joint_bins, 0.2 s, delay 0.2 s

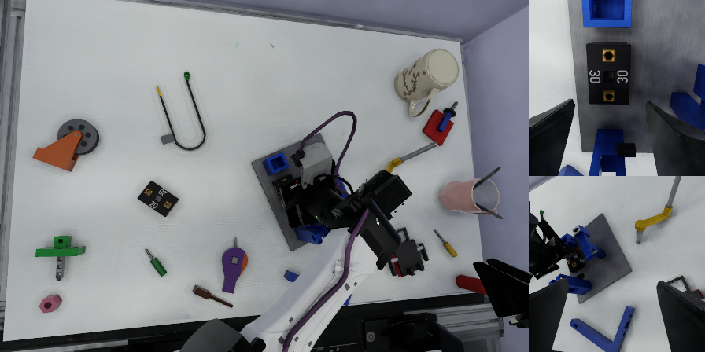R joints -33 33 53 -51 -40 12, 198 -297 267, 91 18 -38, -3 -86 -50, 82. L joints -51 130 117 -69 -29 -74, 330 -24 80, 46 20 -86, 41 -91 1, 68. Camera 297 199 700, 12 -23 -97, -2 -97 23

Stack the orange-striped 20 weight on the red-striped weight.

128 128 128 128 128 128 255 139 116 110 133 127 129 236
